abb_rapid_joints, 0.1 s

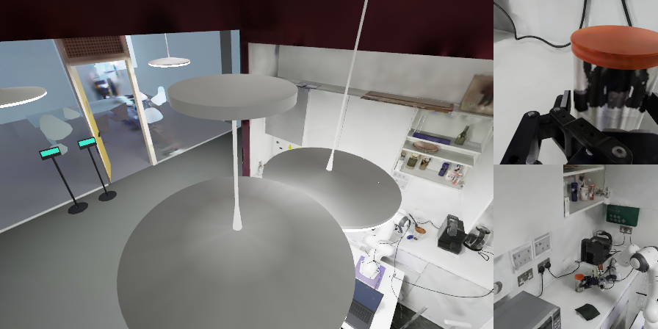R joints -6 8 -13 -138 118 121 32, 619 -50 65, 84 50 -22, 51 -86 0, 85. Camera -2002 22 2045, 65 54 -53, 64 -77 0
MoveAbsJ [-6.0,8.2,-13.4,-137.8,118.4,120.7,32.0], vmax, fine, tool0;
g_MoveTo 85.3;

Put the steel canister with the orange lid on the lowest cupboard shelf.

MoveAbsJ [-5.6,8.1,-13.1,-137.6,118.9,121.5,31.5], vmax, fine, tool0;
g_MoveTo 44.6;
